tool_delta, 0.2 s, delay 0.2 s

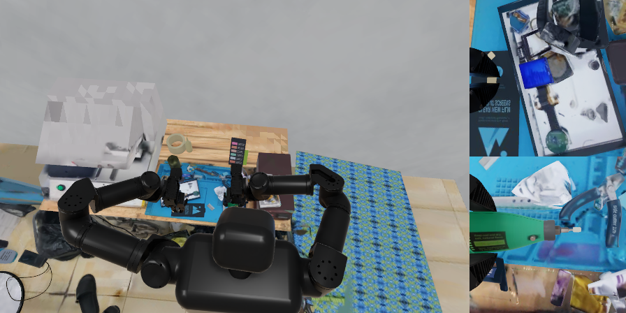R 22 1157 446, -7 100 5, 100 7 -1, 48. L -231 1169 422, -1 100 -1, 100 1 -2, 7. Camera 1190, 2 85 52, 100 -3 0

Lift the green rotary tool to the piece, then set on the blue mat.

R500501500500500500519 L500500500500500500510
